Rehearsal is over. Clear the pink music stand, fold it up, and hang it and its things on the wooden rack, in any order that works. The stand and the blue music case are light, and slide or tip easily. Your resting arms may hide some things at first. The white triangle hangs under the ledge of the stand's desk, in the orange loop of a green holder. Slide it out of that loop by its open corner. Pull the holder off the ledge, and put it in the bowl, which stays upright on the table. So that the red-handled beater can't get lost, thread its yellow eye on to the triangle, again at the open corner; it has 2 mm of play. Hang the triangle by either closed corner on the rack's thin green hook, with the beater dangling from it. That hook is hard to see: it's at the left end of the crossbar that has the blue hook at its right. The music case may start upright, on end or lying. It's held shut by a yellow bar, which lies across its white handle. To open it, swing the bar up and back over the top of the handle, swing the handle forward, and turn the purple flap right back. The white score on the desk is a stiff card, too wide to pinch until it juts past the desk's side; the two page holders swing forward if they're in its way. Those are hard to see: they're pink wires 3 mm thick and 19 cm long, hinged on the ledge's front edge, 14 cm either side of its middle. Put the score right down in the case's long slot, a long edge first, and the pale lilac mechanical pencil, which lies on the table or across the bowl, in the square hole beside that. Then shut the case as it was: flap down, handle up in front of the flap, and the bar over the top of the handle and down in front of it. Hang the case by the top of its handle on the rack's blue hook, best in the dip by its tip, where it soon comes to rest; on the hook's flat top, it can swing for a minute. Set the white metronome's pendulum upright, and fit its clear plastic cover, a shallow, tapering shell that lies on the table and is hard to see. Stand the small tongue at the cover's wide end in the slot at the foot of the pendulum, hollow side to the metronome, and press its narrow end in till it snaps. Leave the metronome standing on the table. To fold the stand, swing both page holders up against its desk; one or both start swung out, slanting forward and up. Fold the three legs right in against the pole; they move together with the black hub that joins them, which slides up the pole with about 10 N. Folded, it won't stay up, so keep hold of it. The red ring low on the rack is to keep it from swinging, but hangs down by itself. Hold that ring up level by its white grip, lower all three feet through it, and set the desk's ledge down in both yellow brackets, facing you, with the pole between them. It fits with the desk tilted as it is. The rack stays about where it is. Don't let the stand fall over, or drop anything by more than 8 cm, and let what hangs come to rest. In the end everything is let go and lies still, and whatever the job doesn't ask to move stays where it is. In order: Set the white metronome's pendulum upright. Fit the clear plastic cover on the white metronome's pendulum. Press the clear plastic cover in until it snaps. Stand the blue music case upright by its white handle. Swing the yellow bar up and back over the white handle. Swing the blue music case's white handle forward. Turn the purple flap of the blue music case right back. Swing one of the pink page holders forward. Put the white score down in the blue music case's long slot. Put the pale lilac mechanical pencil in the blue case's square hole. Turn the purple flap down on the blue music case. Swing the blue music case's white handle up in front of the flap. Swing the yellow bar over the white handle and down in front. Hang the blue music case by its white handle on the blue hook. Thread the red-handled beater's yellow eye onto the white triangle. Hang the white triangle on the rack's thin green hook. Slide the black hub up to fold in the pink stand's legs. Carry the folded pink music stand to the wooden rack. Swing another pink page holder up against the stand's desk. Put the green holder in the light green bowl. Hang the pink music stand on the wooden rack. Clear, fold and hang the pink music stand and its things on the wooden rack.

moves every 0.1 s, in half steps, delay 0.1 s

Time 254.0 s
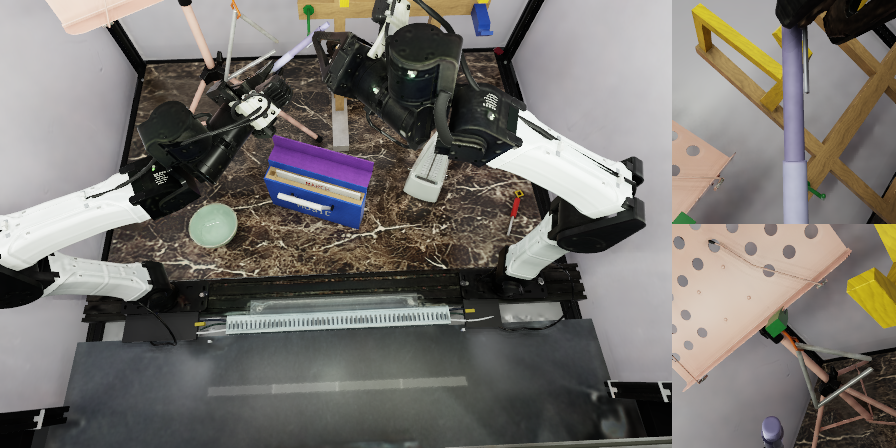C567 R494591360441510580562568538026 L476604362553484583565571472009

R499484509504500505500
R501486506505500503500
R504484505505502503500
R504484505505502503474
